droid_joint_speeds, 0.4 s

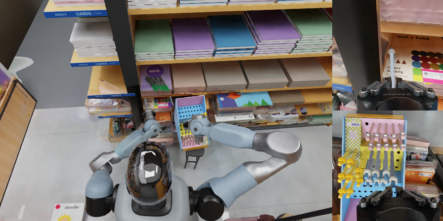R joints -106 -38 73 125 -38 16 -43, 490 -163 207, 56 13 -82, -23 97 -1, 9. L joints 20 -73 21 -90 -71 22 -74, 664 111 81, 80 21 -56, 26 -97 0, 9. Camera -141 -49 1286, 55 2 -83, 4 -100 0

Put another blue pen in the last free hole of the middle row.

[-0.12, -0.03, -0.04, -0.01, -0.11, -0.11, 0.03, 1.00, 0.26, 0.17, 0.19, -0.49, 0.31, -0.20, -0.06, 1.00]
